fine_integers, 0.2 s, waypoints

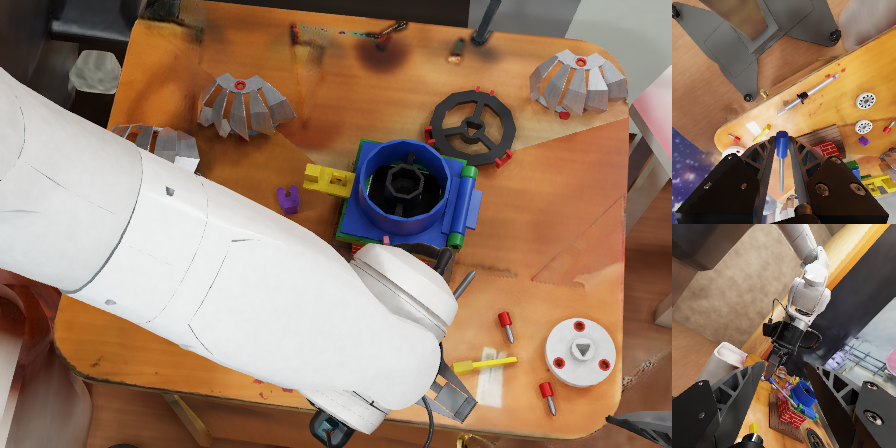R 204 -189 215, 37 93 7, 69 -33 64, 51. L 304 -46 120, 19 -14 -97, 63 77 2, 13. Camera 95 19 924, 39 -1 -92, -2 -100 0
20435,-18855,21534,-11251,-15596,-20100,5091,30411,-4647,12049,9822,27373,-970,1348

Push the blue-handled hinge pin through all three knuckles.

20438,-18852,21537,-11258,-15595,-20100,5102,30147,-5178,12329,9135,27589,-862,0
